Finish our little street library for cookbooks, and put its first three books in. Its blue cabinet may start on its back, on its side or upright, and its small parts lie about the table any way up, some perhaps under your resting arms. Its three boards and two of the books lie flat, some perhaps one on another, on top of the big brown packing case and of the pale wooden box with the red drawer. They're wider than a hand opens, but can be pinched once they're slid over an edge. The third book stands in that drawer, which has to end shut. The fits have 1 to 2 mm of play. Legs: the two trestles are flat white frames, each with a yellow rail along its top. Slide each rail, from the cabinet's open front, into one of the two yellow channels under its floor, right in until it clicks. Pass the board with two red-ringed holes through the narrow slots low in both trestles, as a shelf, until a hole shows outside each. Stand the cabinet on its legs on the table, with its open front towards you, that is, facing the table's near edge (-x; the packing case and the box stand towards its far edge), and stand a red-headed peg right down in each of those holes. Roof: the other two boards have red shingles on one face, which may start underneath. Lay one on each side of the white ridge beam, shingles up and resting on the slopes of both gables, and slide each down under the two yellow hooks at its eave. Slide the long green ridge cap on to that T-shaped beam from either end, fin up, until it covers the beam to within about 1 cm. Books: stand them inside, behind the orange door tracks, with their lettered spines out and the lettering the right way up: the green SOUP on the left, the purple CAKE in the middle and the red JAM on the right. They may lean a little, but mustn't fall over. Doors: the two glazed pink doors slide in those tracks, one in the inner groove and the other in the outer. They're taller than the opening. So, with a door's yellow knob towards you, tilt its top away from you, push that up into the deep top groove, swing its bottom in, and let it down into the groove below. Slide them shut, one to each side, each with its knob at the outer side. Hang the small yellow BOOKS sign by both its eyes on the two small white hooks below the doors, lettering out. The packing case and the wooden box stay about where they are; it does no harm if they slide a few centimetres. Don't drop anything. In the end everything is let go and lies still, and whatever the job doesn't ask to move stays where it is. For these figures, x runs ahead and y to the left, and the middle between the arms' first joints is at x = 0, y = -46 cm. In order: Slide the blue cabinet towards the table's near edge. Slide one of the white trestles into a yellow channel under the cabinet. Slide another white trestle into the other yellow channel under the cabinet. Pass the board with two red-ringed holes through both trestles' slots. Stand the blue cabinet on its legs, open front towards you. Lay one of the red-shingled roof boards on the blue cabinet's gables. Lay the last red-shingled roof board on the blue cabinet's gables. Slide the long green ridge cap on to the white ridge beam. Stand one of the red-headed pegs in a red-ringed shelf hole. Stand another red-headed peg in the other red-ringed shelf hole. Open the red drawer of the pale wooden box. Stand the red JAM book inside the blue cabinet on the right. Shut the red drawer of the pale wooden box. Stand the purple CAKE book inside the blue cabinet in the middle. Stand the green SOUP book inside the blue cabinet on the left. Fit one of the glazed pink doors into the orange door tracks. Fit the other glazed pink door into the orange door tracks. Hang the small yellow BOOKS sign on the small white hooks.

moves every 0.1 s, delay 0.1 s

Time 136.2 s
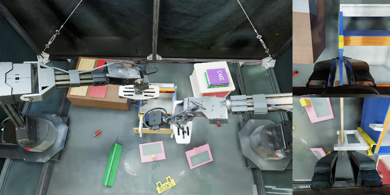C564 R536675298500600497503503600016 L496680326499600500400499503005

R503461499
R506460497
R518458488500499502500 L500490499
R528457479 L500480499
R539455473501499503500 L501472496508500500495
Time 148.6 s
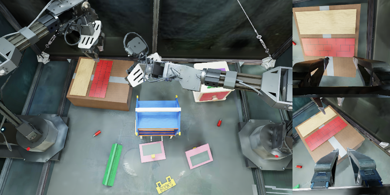C564 R486651354438563547566510574016 L454657373498599486489486402053

R502500498 L501527513496499499500
R502500498 L501518508498500499500
R502500498 L501510503498500499500
R501498498 L499508500498499500500
R501496499 L499505499
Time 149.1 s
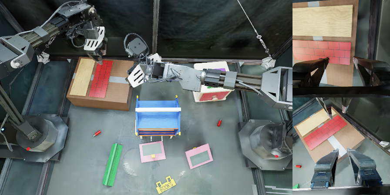C564 R486652353438563547566510574016 L454665376498598482489482402053

R500495499 L499503500
R500495499
R500495499
R500495499
R500495499
R500495499
R500495499
R500497499
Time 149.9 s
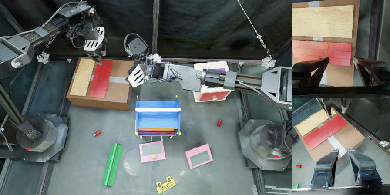C564 R486652353438563547566510574016 L453666375498598481490481402053

R500497499
R500498499
hold
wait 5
L500502499
L500505498
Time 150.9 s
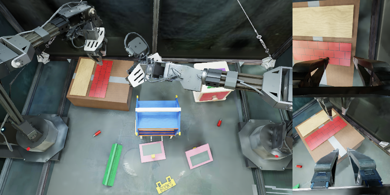C564 R486651353438563547566510574016 L453666375498598481490481402053

L500506497
L500506498
L501507498
L501505498
L501505498
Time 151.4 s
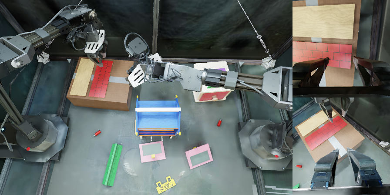C564 R486651353438563547566510574016 L453669375498598481491481402053

L501506498
L501507499
L501508499
L501509499
L500509498
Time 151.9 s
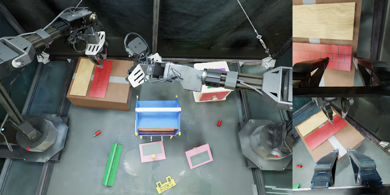C564 R486651353438563547566510574016 L453672375498598481491481402053

L500509498
L500500500
L500500500500500500500
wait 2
L500501495
L500502490
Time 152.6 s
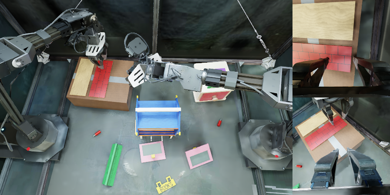C564 R486651353438563547566510574016 L453672375499598482491481402053

L500501487
L500500485
L501500483
L502500483
L502500483
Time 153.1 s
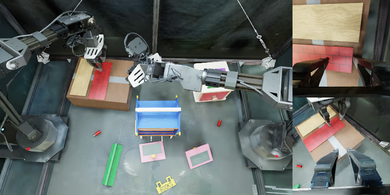C564 R486651353438563547566510574016 L452672371499598482491482402053

L503500483
L503500483499501501500
L502499483
L502499487
L502499489
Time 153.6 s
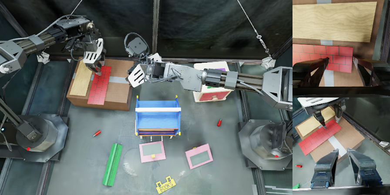C564 R486651353438563547566510574016 L452672366498598481491481402053

L502500489
L502501488
L503501488
L503501487
L503501486498501500500
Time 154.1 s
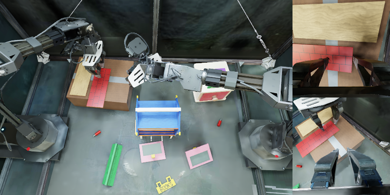C564 R486651353438563547566510574016 L452672362498598482491482402053

L503501490
L502501493
L502502494
L502502494
L500500500500500500500
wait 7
L500490502
L500479504501502500500
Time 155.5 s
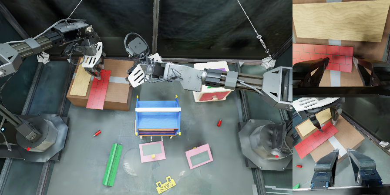C564 R486651353438563547566510574016 L452672361498598481491481402053

L506473503507511502500
L511473501514520503500
L518468483515526503494
L522463469514527502494
L510468450507525506491
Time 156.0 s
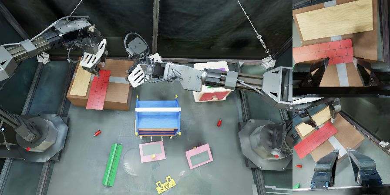C564 R486651353438563547566510574016 L455663358491599493470491405050

L497477437499523511494
L482490439494525518493
L475498446493527522500
L472503458493529523495
L473504466493530523500
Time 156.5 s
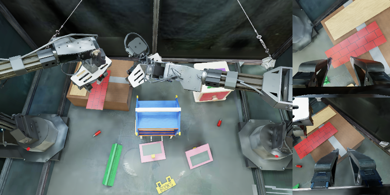C564 R486651353438563547566510574016 L449657331465594498436475427038

L474504474493530523500
L476504478493530524500
L479504482492531525495
L481503485492531525495
L483502488492530525495
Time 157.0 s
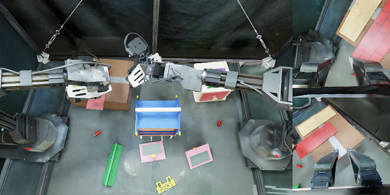C564 R486651353438563547566510574016 L440658322439579509425446462034

L485501489493529525500
L488500490492529525500
L490499491492528526500
L493499491492528527500
L495498492492527527500
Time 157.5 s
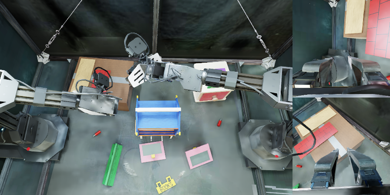C564 R486651353438563547566510574016 L433658317422552534447416508030

L498499491493527528495
L499499491494526528495
L502501490495526529500
L504502489496526530500
L509507488501527529500
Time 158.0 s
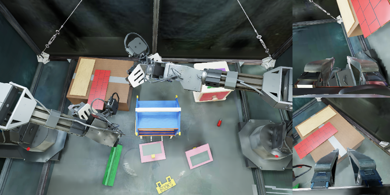C564 R486651353438563547566510574016 L433658313424527559489405530026

L514511487504528527500
L522521492512529513500
L529528498518529499500
L533530505519525484500
L534527510517522475500
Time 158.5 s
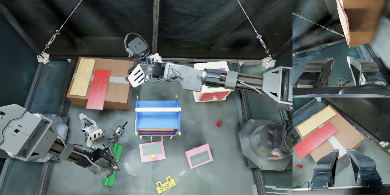C564 R486651353438563547566510574016 L441667309450502587519403513026

L523517508510514482500
L512508504504507492500
L506501500501503497500
L503500499
L503500499
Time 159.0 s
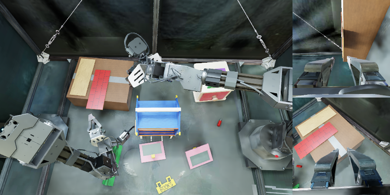C564 R486651353438563547566510574016 L448672312464500593503400501026

L503500499
L503499499
L502499499
L502499499
L502499499
L502499499
L502499499
L502500498
L502499499
L501499499
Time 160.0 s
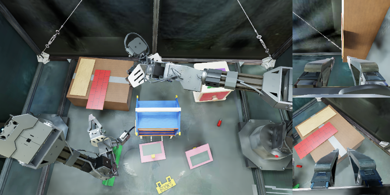C564 R486651353438563547566510574016 L448672312465500594502400501026

hold
hold
L501501497500500500516
L501502495500500500516
L501503495500500500509
L500502497
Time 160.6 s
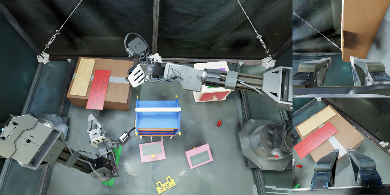C564 R486651353438563547566510574016 L449673311465500594501400501041

hold
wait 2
L500500499501512501500
L501499498501524501500
L502498496500532501500
L502497495499532501500
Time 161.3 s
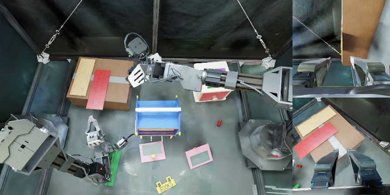C564 R486651353438563547566510574016 L449673309487499599502400499041

L500497499500523501500
L499499501500514501500
L498499505500505501500
L498499506
L498499505
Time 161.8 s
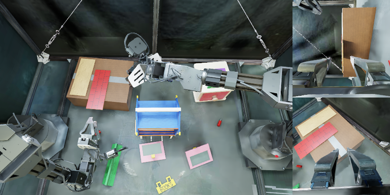C564 R486651353438563547566510574016 L450673309508500600502400499041

L498499504
L497499504
L497499504
L498499503
L498499503
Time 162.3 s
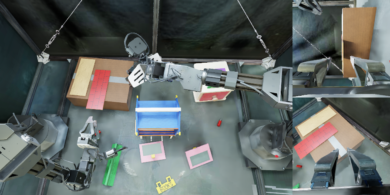C564 R486651353438563547566510574016 L449672309509500600503400500041

L498499503
L499500502
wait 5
L501499509500499499500
L501498519
L501498516
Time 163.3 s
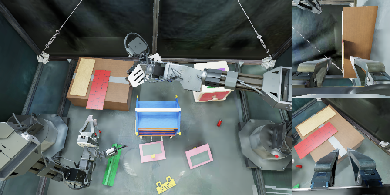C564 R486651353438563547566510574016 L450672312508500600502400500041

L501499515
L502499514
L501500515
L501500511
L501500508
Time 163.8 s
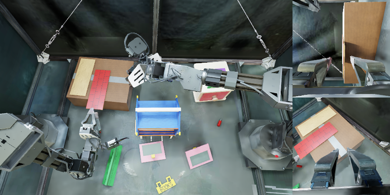C564 R486651353438563547566510574016 L450672319507500600502400500041

L501500508
L501500508
L500499508
L501499508
L501500509
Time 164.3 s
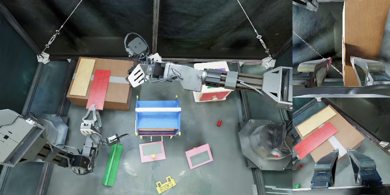C564 R486651353438563547566510574016 L450672322507500600502400500041

L500500506
L500500502
hold
hold
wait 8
L500500500500500501460
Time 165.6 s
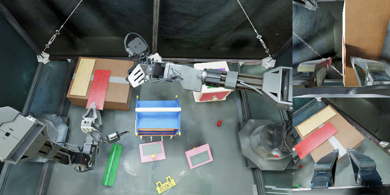C564 R486651353438563547566510574016 L450672324507500600502400500041

L500500500500500500460
L500500500500500500472
L500500500500500500493
hold
hold
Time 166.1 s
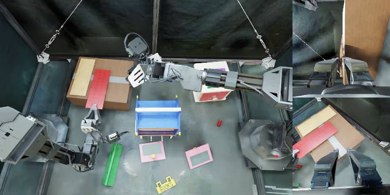C564 R486651353438563547566510574016 L450672324507500600502400500003

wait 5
R497486499500500503500
R494472497501500506500
R491449491502501509500
R489434485503501511500
R491431471502502511500
R493431462500503510500
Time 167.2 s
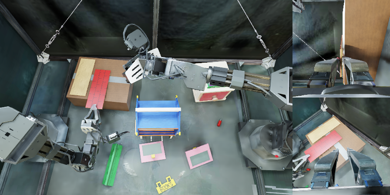C564 R484637350434557549566514573016 L450672324507500600502400500003

R499440451499505506500
R504448444497507504500
R512460439496509502500 L503486499
R518469436495511500500 L506473497500502500497
R526480437495515499500 L519463492499506496497
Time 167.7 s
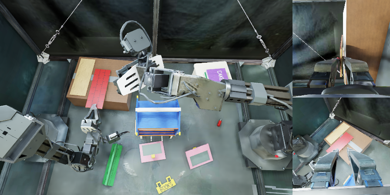C564 R484616327435554554573522565016 L451670324508500600503400500003

R530488437495517499500 L531460487498510492497
R535497440497518500500 L539455497490507485497
R538501442498519501500 L543450508482502479497
R542510446500520502500 L542452526473502482497
R544518448501520502500 L541455536468506487497
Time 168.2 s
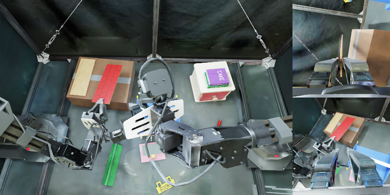C564 R498613299451558565587528541016 L464652323517514598488402516004

R545528453503519503500 L543460530471517494497
R544534457505518504500 L544463520476526498497
R543544465507516505500 L543465505485533501497
R541552470509514506500 L542465496491537501497
R538561481508511505500 L538465486499538501497
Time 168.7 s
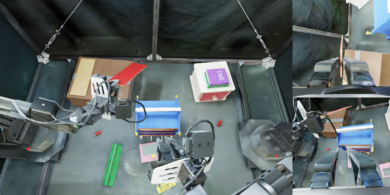C564 R518627277465551579591539515016 L482637331548549573506415552003

R536565490508508504500 L536465481503538499497
R534567502506506502500 L532464475508537498497
R533568509504505500500 L530464472511537496497
R522547508503503498500 L526464468514536494497
R511525505504501497500 L522467467516534493497
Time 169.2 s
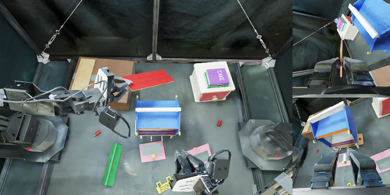C564 R531650275470546583589544508016 L493625322579543544531410532003

R504510502503500498500 L517469464519532492497
R503507501503500498500 L514468462520531490497
R502506501503500498500 L510469461521529488497
R502505501503500498500 L507469462522527485497
R502505501503500498500 L503474465521524486497
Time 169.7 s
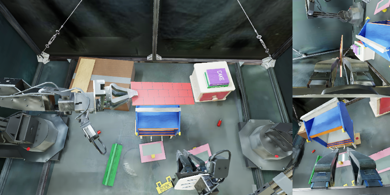C564 R532653276470546584590544508016 L498613305597523511524404487003

R502505501503500498500 L502480476516515487497
R502505501503500498500 L500479476516513484497
R502505501503500498500 L496478475518512479497
R502505501503500498500 L493476473520513475497
R501504501 L491486481521506475497
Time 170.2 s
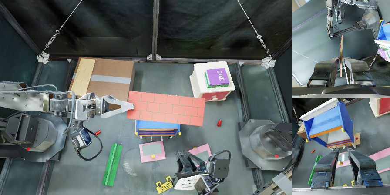C564 R532654276471546584590543508016 L496605293599500489494413451003

R501504501 L490496490522500476497
R501503501 L493521506517491485497
R501503501 L496538517512485492497
R502503501 L499555523506483502497
R502503501 L500563525502484509497
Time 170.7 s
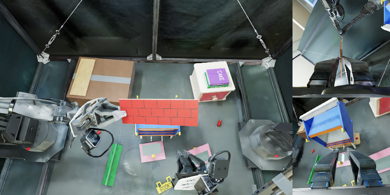C564 R533654276471546584590543508016 L492612293598480492481436425003

R502503501 L501562520499488513497
R501503501 L502558513498491514497
R501503502 L506540498498498510497
R501502501 L509525487498503506497
R501502501 L508511487499504502497
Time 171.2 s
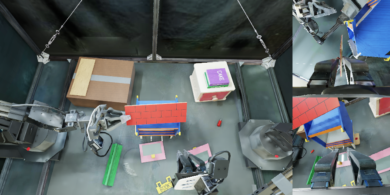C564 R533654276471545584590543508016 L492638297600499504503435424003

R501502501 L505504491500503500497
R501502501 L502502499500501500497
L500504505499499500497
L500504506
L502501505
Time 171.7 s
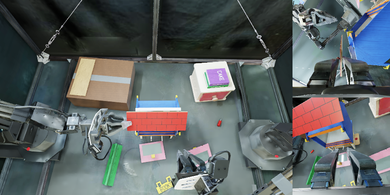C564 R533654276471545585590542508016 L492640295600502501502435424004

L503499503
L503498503
L503498503
L503498503
L503498503
L503498503
L503498503
L503497503
L502497502
L502498502
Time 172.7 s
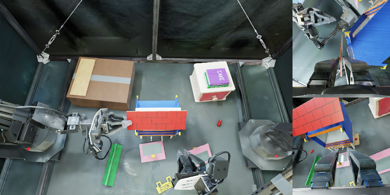C564 R533655276471544585590542509016 L492641296600502502503435424004

L501498501
L501497500
L501498500
L501498500
L501498500
L501498500
L501498500
L501498500
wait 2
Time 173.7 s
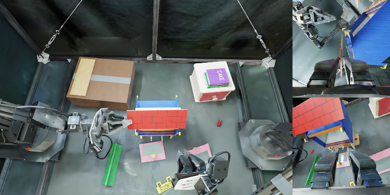C564 R533655276471544585590542509016 L493640296600501503502435424004

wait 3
L501505501501500499497
L501510501501501499497
L501509501
L499510502500501499497
L499511502
L498512502
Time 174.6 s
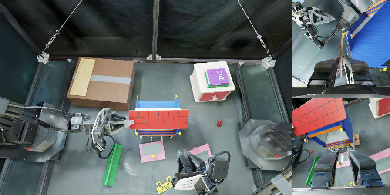C564 R533655276471544585590542509016 L494642297600498502500435424004

L498511501500501500497
L497511500
L496512501498500501497
L496509500
L496507500
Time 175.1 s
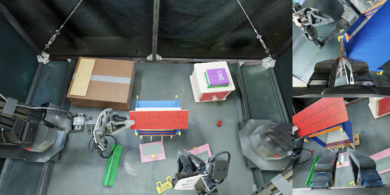C564 R533655276471544585590542509016 L494645297600497501498434425004

L497505500
L496505500
L496505500
L496505499
L497504500
L497504500
L496505500
L497504499
L497504500
L496504500
L496504500
L497504499
L497504500
L496504500
L497504500
L497504500
L496504499
L496504500
L497504500
L497504500
L496504499
L497504500
L497504500
L496504500
L496505500499500502497
L496505500
L496505500
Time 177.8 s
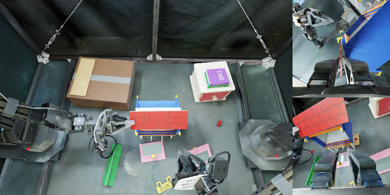C564 R533655276471544585590542509016 L494646297600497501499434425004

L496504500
L496504500
L496504500
L496504500
L496504500
L496504500
L497502500
L498502500
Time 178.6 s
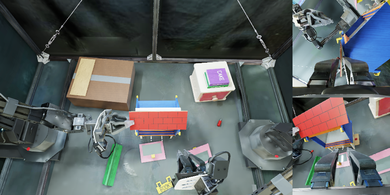C564 R533655276471544585590542509016 L494646297600498501499433425004

L499502500
L499502500
L499502500
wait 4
L499503499498499501497
L499505497496499501497
L499505497496499500497
L499505498
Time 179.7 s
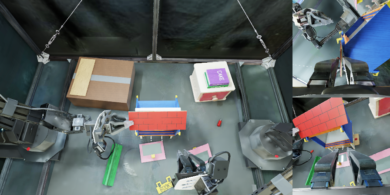C564 R533655276471544585590542509016 L493647297600498502500431428004

L499504498
L500503498
L500505497498501501497
L500506496497501501497
L500506496
